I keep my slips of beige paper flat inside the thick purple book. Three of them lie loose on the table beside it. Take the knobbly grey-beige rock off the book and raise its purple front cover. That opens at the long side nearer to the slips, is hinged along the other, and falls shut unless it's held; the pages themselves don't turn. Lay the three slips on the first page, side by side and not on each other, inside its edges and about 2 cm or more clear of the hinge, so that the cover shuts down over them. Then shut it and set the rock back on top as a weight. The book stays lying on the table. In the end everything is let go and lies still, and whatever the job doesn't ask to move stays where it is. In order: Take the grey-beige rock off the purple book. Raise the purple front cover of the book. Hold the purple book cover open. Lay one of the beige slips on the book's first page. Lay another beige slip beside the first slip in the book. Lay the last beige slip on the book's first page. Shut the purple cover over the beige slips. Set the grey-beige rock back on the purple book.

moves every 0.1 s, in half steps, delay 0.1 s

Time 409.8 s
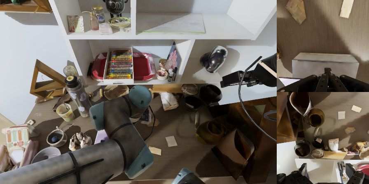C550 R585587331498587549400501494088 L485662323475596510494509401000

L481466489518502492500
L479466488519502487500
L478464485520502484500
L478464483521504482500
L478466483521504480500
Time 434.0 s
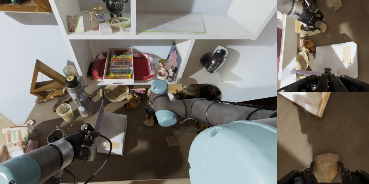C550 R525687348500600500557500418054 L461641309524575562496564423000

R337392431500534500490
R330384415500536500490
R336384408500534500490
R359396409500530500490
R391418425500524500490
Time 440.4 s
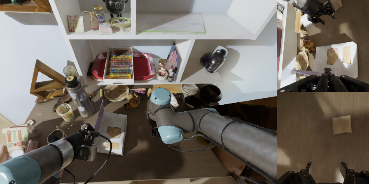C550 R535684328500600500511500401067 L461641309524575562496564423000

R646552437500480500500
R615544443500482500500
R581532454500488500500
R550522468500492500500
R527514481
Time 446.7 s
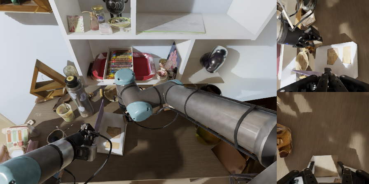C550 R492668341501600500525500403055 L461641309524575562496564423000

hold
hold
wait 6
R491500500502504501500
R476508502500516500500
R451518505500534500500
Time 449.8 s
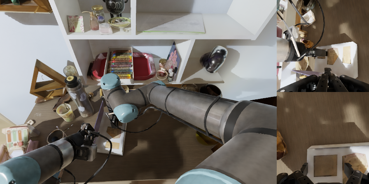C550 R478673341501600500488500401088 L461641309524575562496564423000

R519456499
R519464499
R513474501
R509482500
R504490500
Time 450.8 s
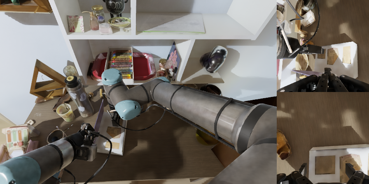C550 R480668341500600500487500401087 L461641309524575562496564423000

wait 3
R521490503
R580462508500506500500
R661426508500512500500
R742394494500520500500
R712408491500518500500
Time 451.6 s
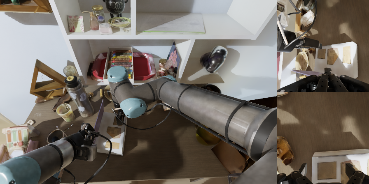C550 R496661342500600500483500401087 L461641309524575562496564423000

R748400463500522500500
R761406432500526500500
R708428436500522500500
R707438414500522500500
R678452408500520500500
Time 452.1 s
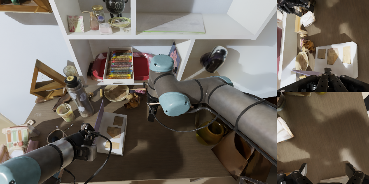C550 R532647335500600500472500404087 L461641309524575562496564423000

R645466414500518500500
R600478437500512500500
R559488460500508500500
R531494478
R515498490
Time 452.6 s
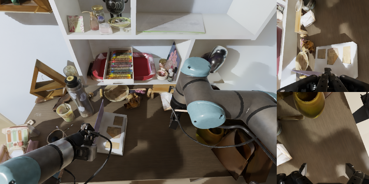C550 R546644326500600500466500406087 L461641309524575562496564423000

R507500495
hold
hold
hold
hold
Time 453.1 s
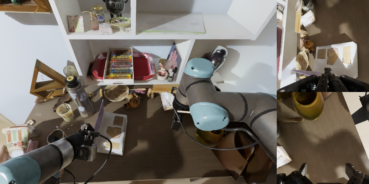C550 R547644325500600500466500406087 L461641309523575562496564423000

hold
L505502498498498503500
L513504498494496506500
L523508497488494509500
L531512497483492513500
L529510498485492510500
L531512499484490512500
L533514498483490513500
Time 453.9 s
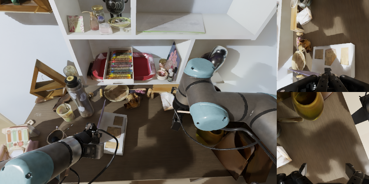C550 R547644325500600500466500406087 L465643308516581557495558419000

L533514498485490514500
L535518499481490517500
L536520497480488519500
L533520498483490518500
L533522498482490520500
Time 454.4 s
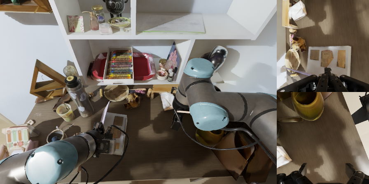C550 R547644325500600500466500406087 L469645308507586550495551414000

L533526498481490521500
L531524499482490520500
L531526497481490521500
L531528497481490521500
L529526498482490520500
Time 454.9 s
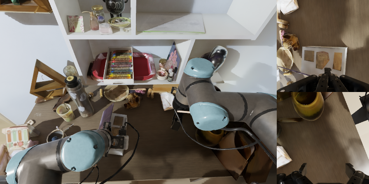C550 R547644325500600500466500406087 L474649308496591542494542409000

L529530498482492520500
L529532498480492519500
L525530496484494516500
L525532496482494515500
L527532497481496513500
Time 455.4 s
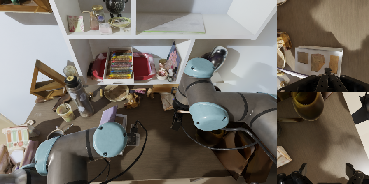C550 R547644325500600500466500406087 L478653307485593533494533406000

L524530498482496511500
L524532498482496511500
L524534498482496511500
L520532497483498509500
L520534497482498511500
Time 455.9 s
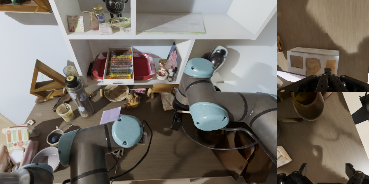C550 R547644325500600500466500406087 L482658307478595523495523403000

L520536497482498511500
L517534498482498511500
L515534497483498509500
L514534496485498510500
L513532498486500508500
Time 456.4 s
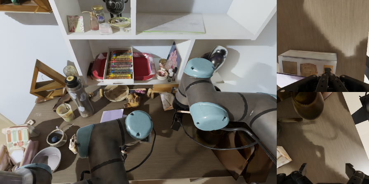C550 R547644325500600500466500406087 L485663306474595515495515401000

L511530497486500508500
L510528499487500507500
L510524499487500507500
L507518499491500504500
L507516499494500503500
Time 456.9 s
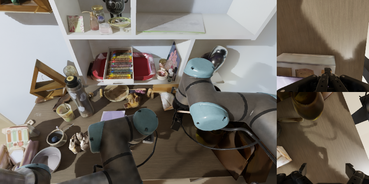C550 R547644325500600500466500406087 L486667306470595509494508400000

L507514499495500502500
L507514499495500502500
L507512499
L507512499
L507510499496500500500
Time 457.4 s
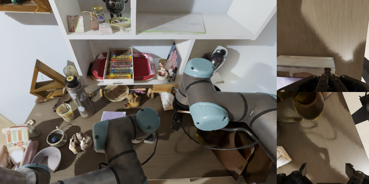C550 R547644325500600500466500406087 L487669306469595506494505400000

L507510499
L507510499496500500500
L506510501
L504508500496498500500
L504508500
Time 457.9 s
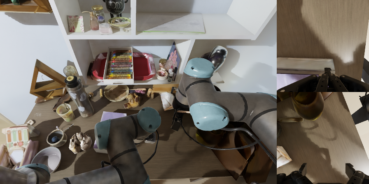C550 R547644325500600500466500406087 L488671306469595505494503400000

L504508500
L504506500
L504506500497500501500
L504506500
L504508500496500500500
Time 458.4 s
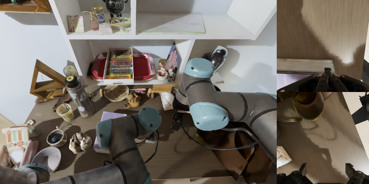C550 R547644325500600500466500406087 L489671306469595503495502400000

L504506500
L504506500
L506504501
L507502499
L509502500
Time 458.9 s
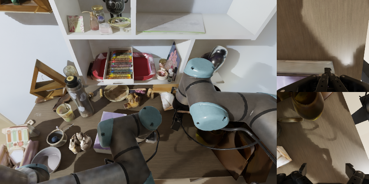C550 R547644325500600500466500406087 L489672305469595502495500400000

L507500499
L504500500
hold
hold
L504490500499500490540
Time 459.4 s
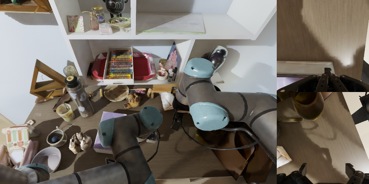C550 R547644325500600500466500406087 L490672306469595502495500400000

L509478500499500481540
L512466500498500471540
L509468500499500474540
L505476498499500481540
L503486499500500488540
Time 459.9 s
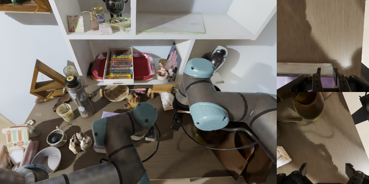C550 R547644325500600500466500406087 L491669305480598501495500400040

L500492500501500494540
L500496500500500496540
L499498502501500498533
L499500502501500498517
L499500502500500500508
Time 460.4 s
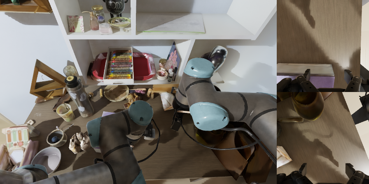C550 R547644325500600500466500406087 L492668305482598501495500400080

L500500500500500500507
L487502507
L453504522497500496500
L401506541495500493500
L346510558493500487500
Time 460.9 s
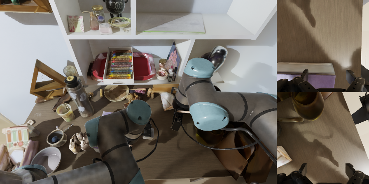C550 R547644325500600500466500406087 L488668307483599501495500400087

L294514563495498481500
L259518557495498476500
L305516540496498482500
L301518523499500481500
L310518508503500483500
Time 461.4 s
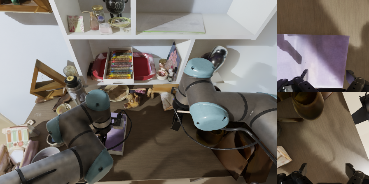C550 R547644325500600500466500406087 L456671316494600498495498400087

L320518497504500484500
L354514491505500487500
L400510490505500491500
L440506492
L469504494
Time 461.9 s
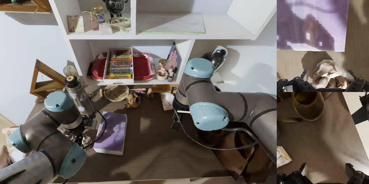C550 R547644325500600500466500406087 L436672315500600500495500400087

L486502497
L494502499
hold
hold
hold
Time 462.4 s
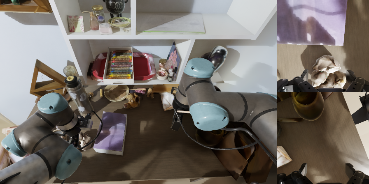C550 R547644325500600500466500406087 L434673315500600501495501400087

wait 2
L502510501
L502520501
L502522501
L501528498
L501528498
L501528498
L500528500
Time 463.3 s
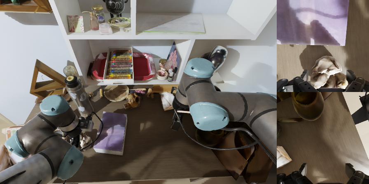C550 R547644325500600500466500406087 L434676315500600500495500400087

L500526500
L500524500
L500522500
L500520500
L500518500
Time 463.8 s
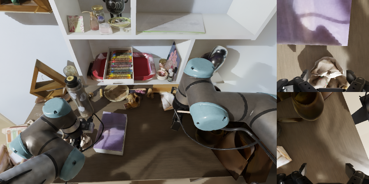C550 R547644325500600500466500406087 L434680315500600500495500400087

L500516500
L500514500
L500512500
L500512500
L500510500
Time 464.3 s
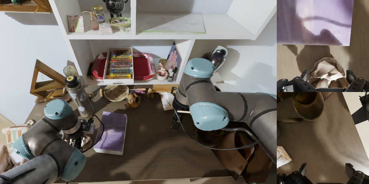C550 R547644325500600500466500406087 L434682315500600500495500400087

L500510500
L501510498
L501510498
L501508498
L500508500
